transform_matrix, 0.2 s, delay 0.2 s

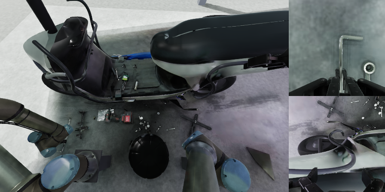R 375 -415 792, 47 0 -88, 1 100 1, 88. L 143 744 40, -3 0 -100, 4 100 0, 7. Camera 73 2 1131, 45 2 -89, 2 -100 -1
right matrix: -0.881 0.008 0.474 0.375 0.010 1.000 0.002 -0.415 -0.474 0.006 -0.881 0.792; gripper: 0.088
left matrix: -0.999 0.037 -0.028 0.143 0.037 0.999 0.001 0.744 0.028 0.000 -1.000 0.040; gripper: 0.007

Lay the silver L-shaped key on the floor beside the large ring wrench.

left matrix: -0.999 0.037 -0.029 0.142 0.037 0.999 0.001 0.745 0.029 0.000 -1.000 0.029; gripper: 0.000
